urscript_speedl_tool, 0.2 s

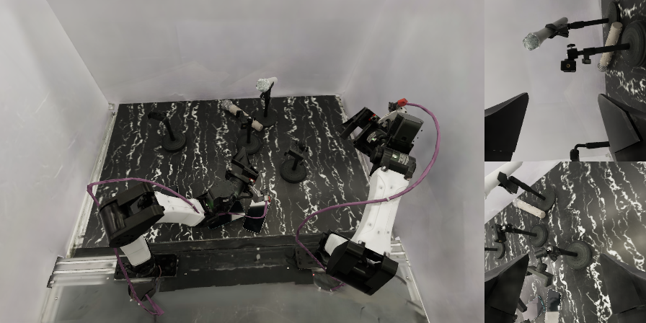R 337 624 494, -9 45 89, 82 54 -19, 91. L 0 737 476, 51 6 86, -14 99 1, 89. Camera 928, 0 85 53, 100 0 0

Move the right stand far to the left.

speedl(in_tool([0.000, 0.000, 0.000, 0.00, 0.00, 0.00]), a=5) # right
rq_move(0) # right
speedl(in_tool([0.142, 0.001, 0.027, -0.05, 0.07, 0.09]), a=5) # left
rq_move(0) # left
